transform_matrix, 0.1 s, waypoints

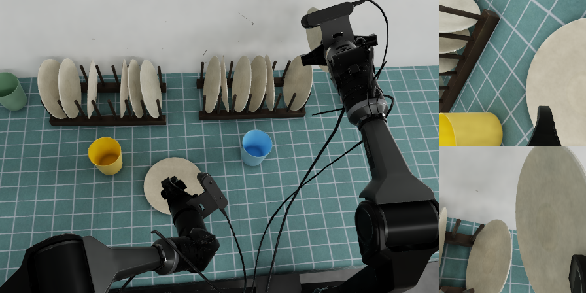R 511 -342 310, 75 -25 -62, 3 -91 41, 4. L 273 -1 82, 74 13 -66, -53 -49 -69, 46. Camera -1 -6 910, 42 -11 -90, -7 -99 9
right matrix: 0.665 0.030 0.746 0.511 0.324 -0.912 -0.252 -0.342 0.673 0.409 -0.616 0.310; gripper: 0.004
left matrix: 0.417 -0.531 0.737 0.273 -0.861 -0.490 0.134 -0.001 0.290 -0.691 -0.662 0.082; gripper: 0.046

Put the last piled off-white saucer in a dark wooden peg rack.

right matrix: 0.745 -0.062 0.664 0.514 0.162 -0.949 -0.270 -0.318 0.647 0.309 -0.697 0.290; gripper: 0.000
left matrix: 0.300 -0.623 0.722 0.235 -0.945 -0.298 0.135 -0.001 0.131 -0.723 -0.678 0.063; gripper: 0.047
